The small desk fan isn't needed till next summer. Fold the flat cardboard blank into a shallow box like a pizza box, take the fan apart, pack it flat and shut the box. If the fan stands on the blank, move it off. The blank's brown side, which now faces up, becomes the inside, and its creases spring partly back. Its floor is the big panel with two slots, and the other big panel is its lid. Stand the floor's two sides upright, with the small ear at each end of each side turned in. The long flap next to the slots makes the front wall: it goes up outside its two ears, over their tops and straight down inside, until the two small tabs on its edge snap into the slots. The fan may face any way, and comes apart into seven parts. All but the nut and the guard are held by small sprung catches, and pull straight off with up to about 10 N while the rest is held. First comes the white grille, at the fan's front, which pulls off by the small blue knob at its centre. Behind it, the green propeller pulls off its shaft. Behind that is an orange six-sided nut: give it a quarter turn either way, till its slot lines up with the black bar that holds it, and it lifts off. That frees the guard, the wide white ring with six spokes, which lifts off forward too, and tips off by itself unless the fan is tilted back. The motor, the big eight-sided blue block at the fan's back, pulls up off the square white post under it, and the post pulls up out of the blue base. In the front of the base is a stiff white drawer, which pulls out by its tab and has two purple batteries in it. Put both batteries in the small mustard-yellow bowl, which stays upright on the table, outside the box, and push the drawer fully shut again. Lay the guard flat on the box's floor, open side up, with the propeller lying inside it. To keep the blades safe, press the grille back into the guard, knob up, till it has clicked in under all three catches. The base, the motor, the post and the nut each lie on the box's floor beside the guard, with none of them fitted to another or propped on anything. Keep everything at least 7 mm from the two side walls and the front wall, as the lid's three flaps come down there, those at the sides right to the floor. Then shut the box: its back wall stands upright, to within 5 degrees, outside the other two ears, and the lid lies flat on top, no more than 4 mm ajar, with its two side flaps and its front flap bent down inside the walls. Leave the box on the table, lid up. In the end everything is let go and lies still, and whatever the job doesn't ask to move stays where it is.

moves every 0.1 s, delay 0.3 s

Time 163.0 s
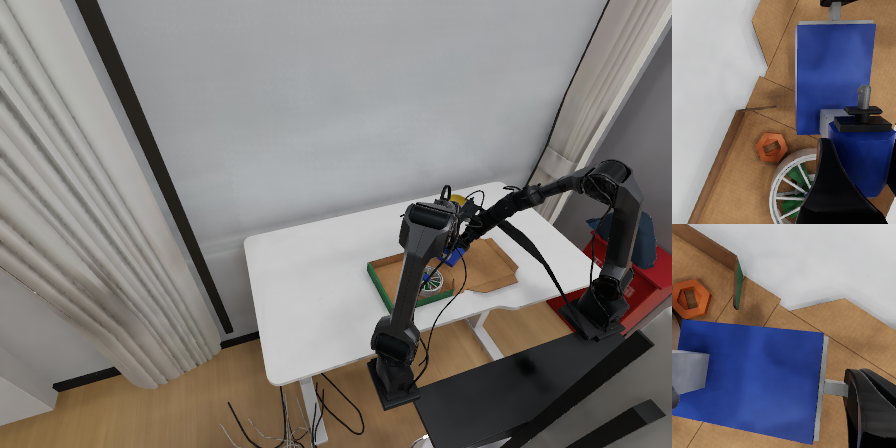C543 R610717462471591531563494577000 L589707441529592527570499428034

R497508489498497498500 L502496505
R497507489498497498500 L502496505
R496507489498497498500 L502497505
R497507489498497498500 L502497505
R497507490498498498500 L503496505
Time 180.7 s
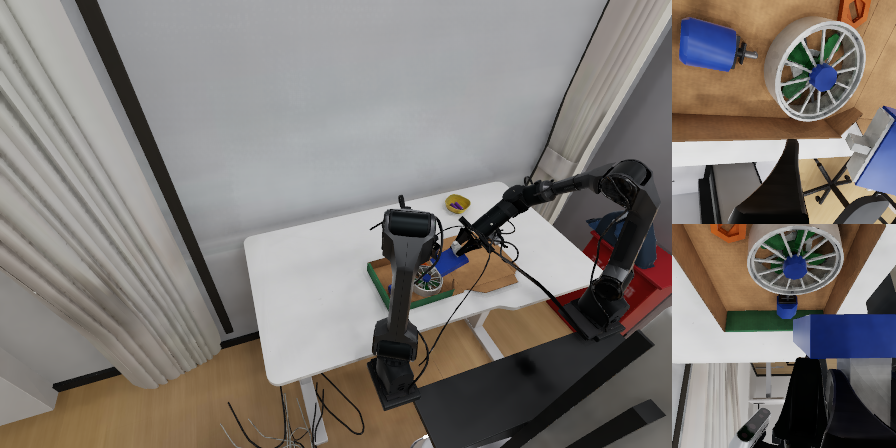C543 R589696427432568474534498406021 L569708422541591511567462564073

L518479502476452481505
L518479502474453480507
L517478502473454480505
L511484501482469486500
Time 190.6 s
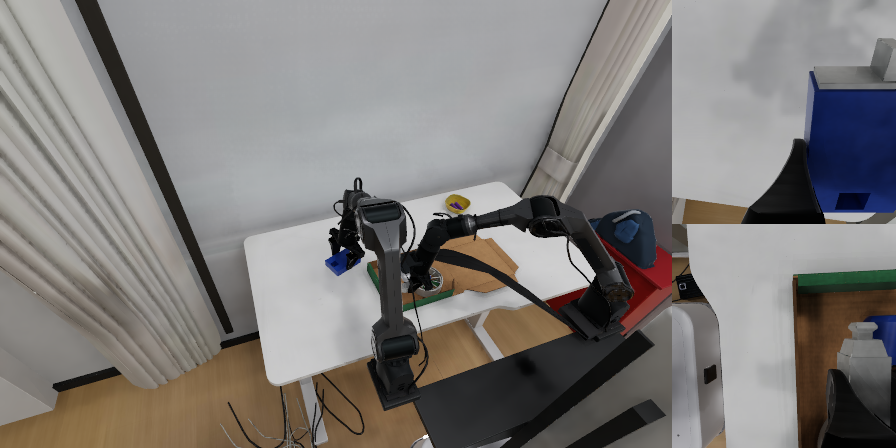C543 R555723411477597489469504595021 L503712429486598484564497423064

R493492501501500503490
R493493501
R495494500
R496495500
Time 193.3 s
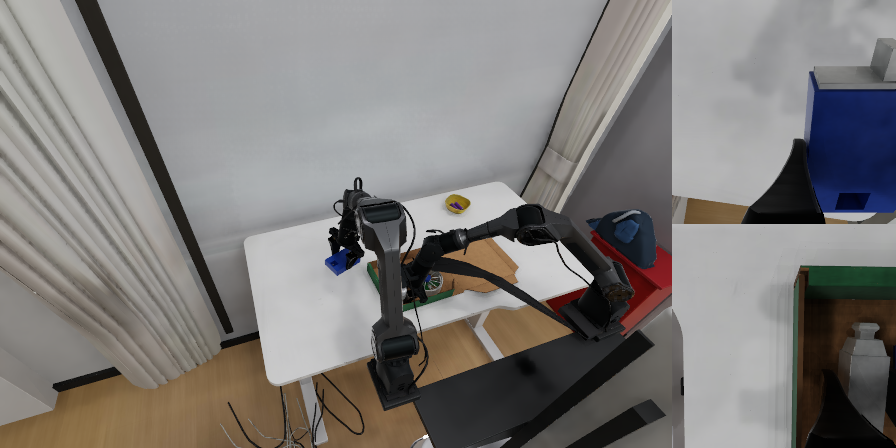C543 R553737412474596491466500594030 L503712429485598484564497423064

R504451500
R505443502
R526452504
R549463505
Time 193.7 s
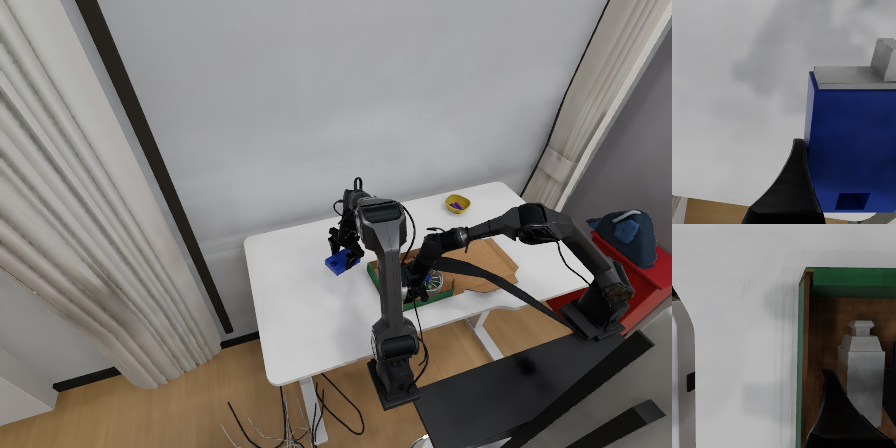C543 R553733411475596489466502594030 L503712429485598484564497423064

R567473506
R570476510
R568476510
R567476509501501503500
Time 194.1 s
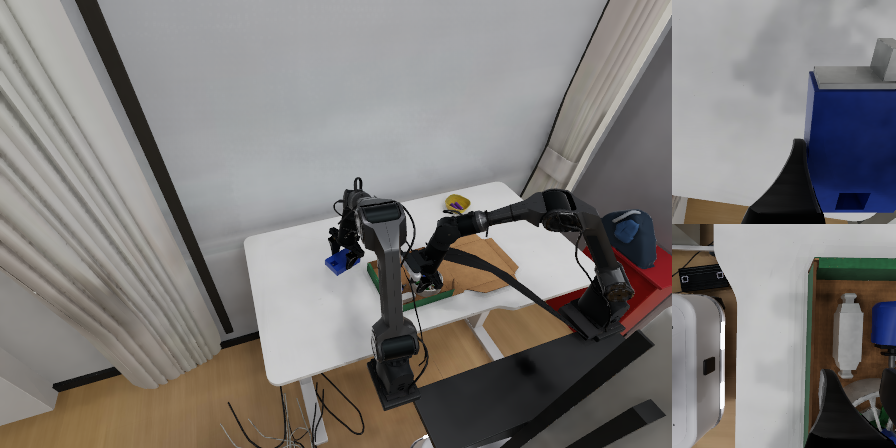C543 R563717410476596489466502594030 L503712429485598484564497423064

R564482509499505503500
R561489510497509502500
R554500511491519502507
R549508512487526502507
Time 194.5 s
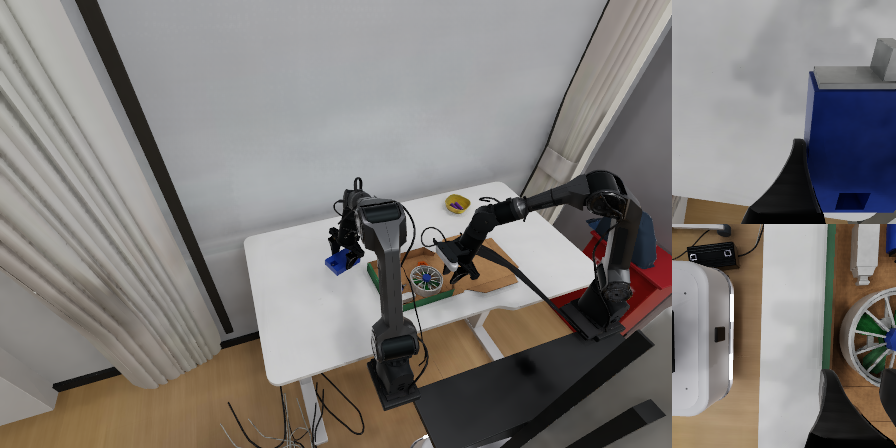C543 R587709412476596489466503594030 L503712429485598484564497423064

R546515513484531502509 L521506505501505500490
R544517513484533502506 L543511509501510500490
R543518513484533502509 L560516513501513499490
R543518512484533502507 L567519512500514499490
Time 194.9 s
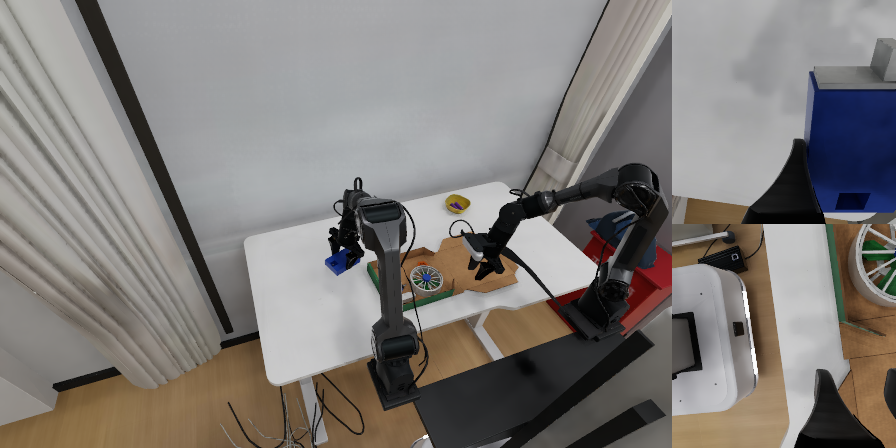C543 R606710415472595483487514598038 L503712429485598484564497423064

R543519512483533502509 L566520511500514499490
R544520512483533501506 L565520511501513500490
R545521510481532501509 L565518513501513500490
R545520507480531501506 L565517515502513499490
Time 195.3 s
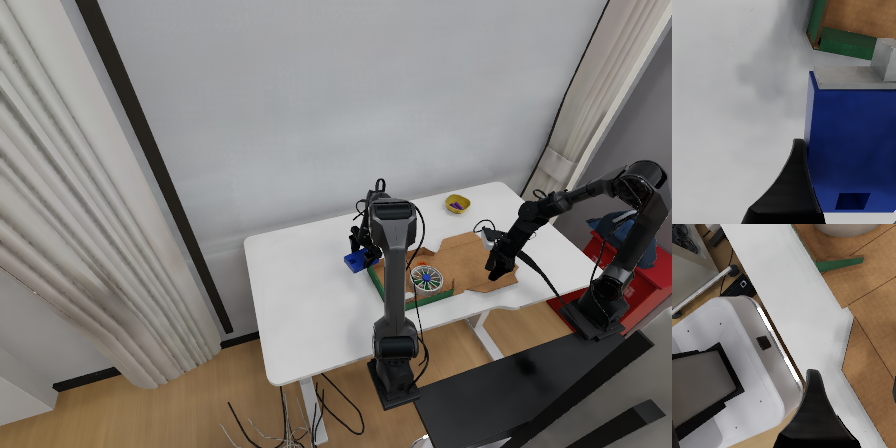C543 R621715420463590479524532592049 L521716433483598487551498414064

R544520505480531502509 L544511511502508499490
R544519504480531502506 L522506505501504500490
R543519504480532502509 L508502502
R542518504480532503506 L502501502
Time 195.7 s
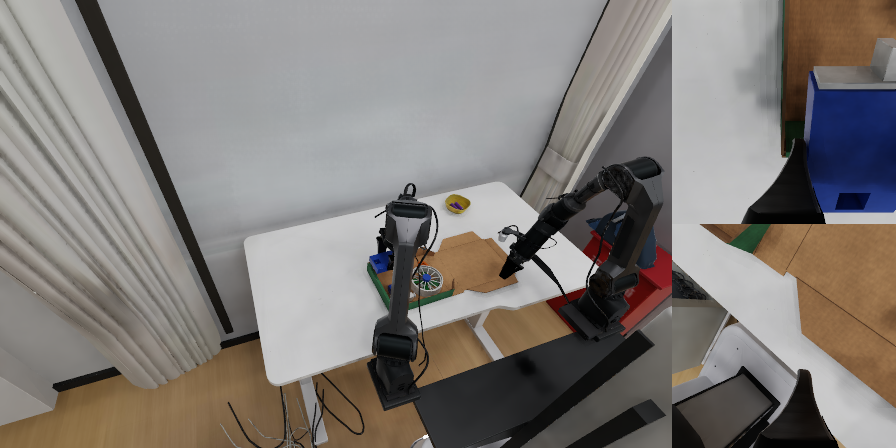C543 R636723426454586478556547568060 L542722437482598490536497407064

R527511500486521503500
R511504498492510502500
R501499498497502502500
R498498497497500502500
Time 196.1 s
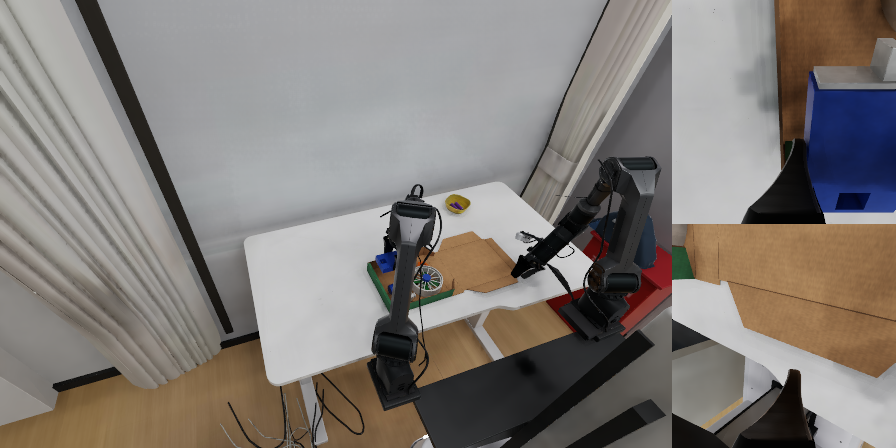C543 R651730429446582480575558533070 L545722438482598491533498406064

R498498496498500502500
R499498496
R499498496
R500499497
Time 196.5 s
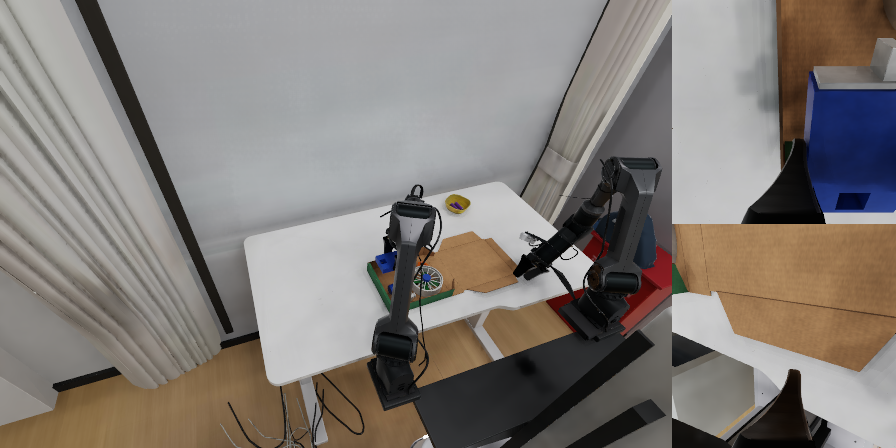C543 R653730429444581480576559527070 L545723438481598491534498406064

R500500497
R500500498
hold
hold
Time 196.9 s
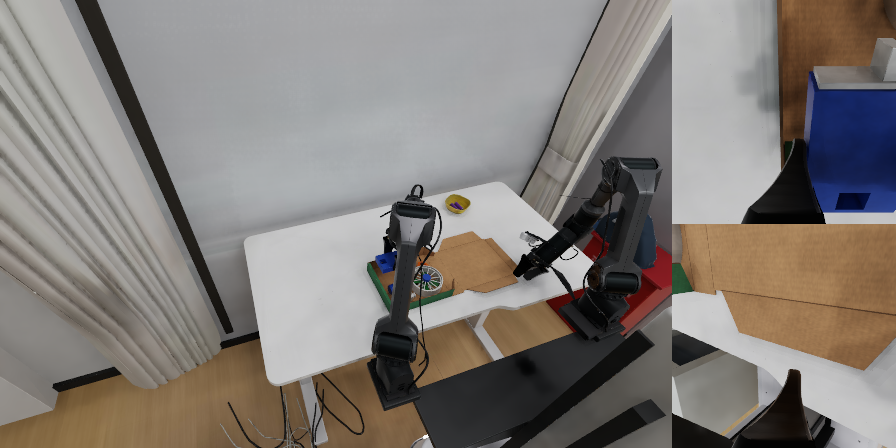C543 R652730429443580479575560526070 L545723438481598491534498406064

L501514499
L502528498
L502538498
L501543495
L500533495
L500522495
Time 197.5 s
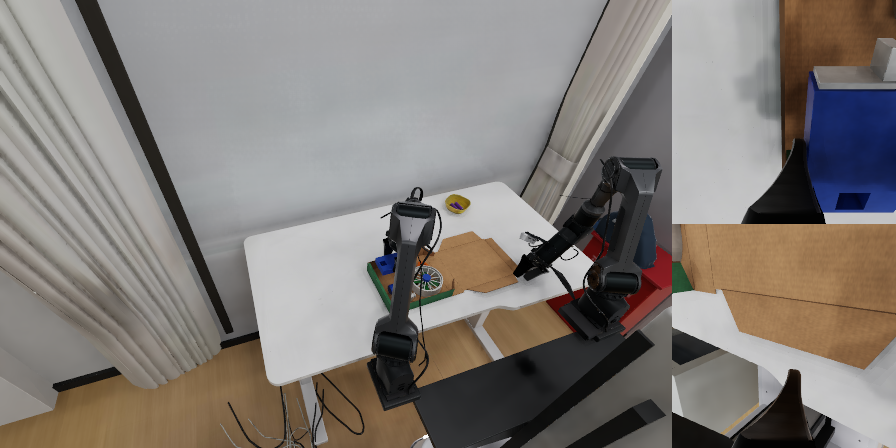C543 R652730428443580479575561526070 L545727438481598492534499406064

L499510497
L499504498
L499503497500500500514
L499503497500500500509
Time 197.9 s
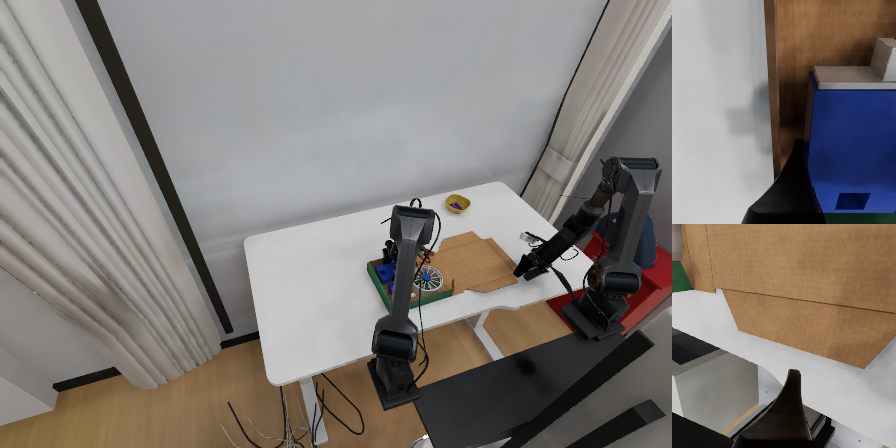C543 R652730428443580479575561526070 L546737438481598492534498406064

L499503497
L498502497
L498502497
L498501497
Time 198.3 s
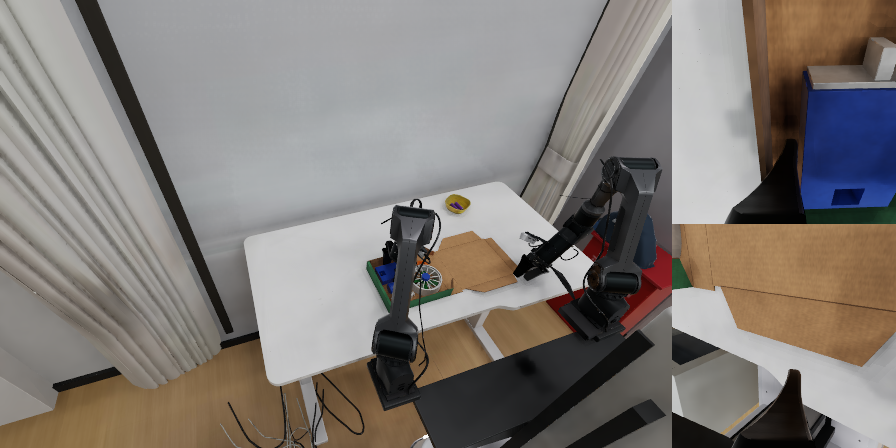C543 R652730428443580479575561526070 L546738438481598492534499406073

L499482498
L499463499
L504450500500498499500
L509446501501497498500
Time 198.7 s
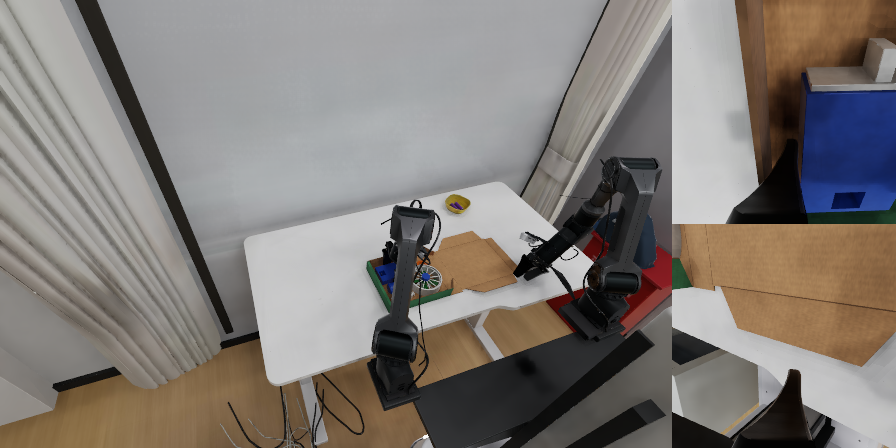C543 R652730428443580479575561526070 L546738437481598492534499406073

L536461505506489491481
L561475508511482485481
L578486511515475481475
L585489515517472479483
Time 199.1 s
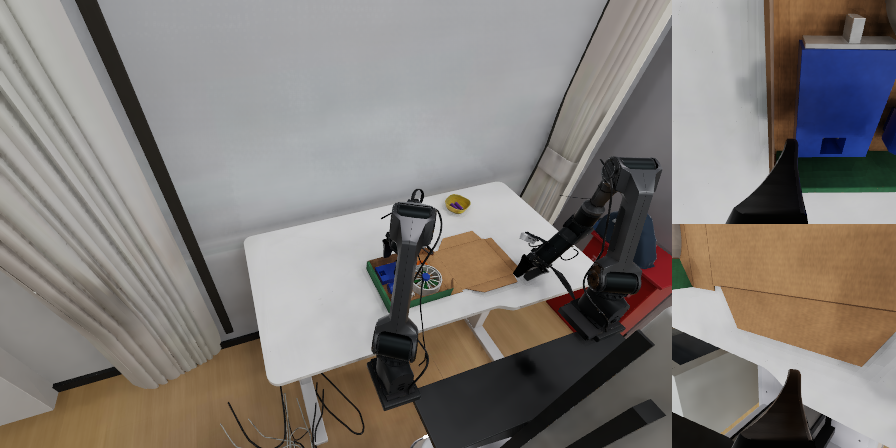C543 R652730428443580479575561526070 L546725438482598493537500407068

L587489516518471478476
L586489516518471478483
L585489516518471478479
L583490515517471478486
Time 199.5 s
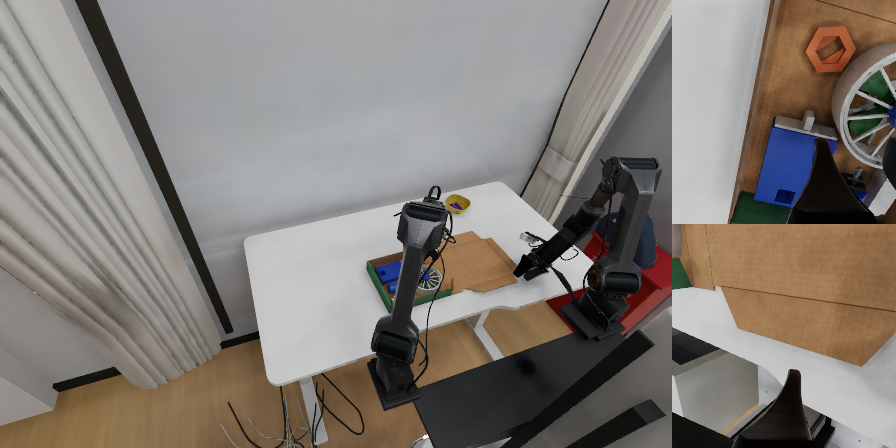C543 R652730428443580479575561526070 L569721440499600505559505420034

L570503514513478483487
L557513514510485488494
L541524514506492493500
L531531513504496496500
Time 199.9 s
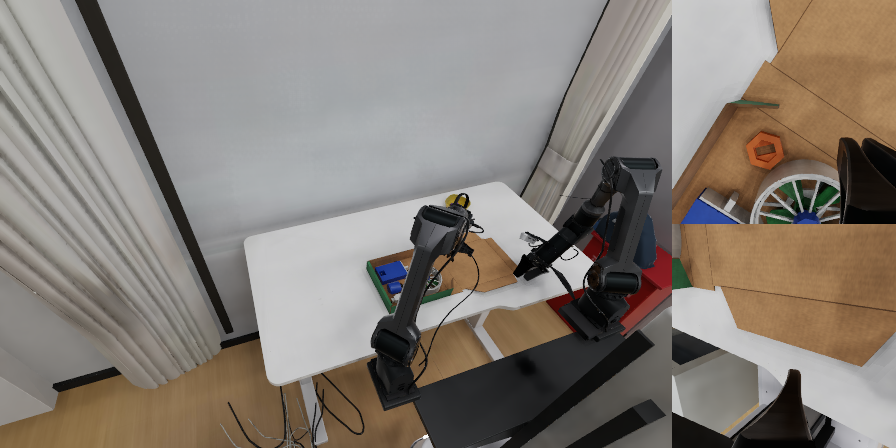C543 R652730428443580479575561526070 L595720444514595527583503444004

L527535512502498498500
L526536511
L520521508
L513507506502501498500
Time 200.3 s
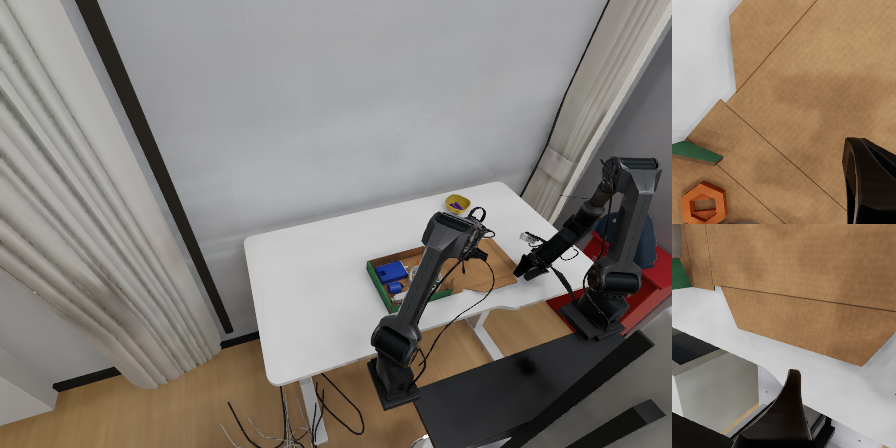C543 R652730428443580479575561526070 L608730447517593534588501453000

L509496505503501498500
L508493506503501498500
L507493505502501498500
L507494504
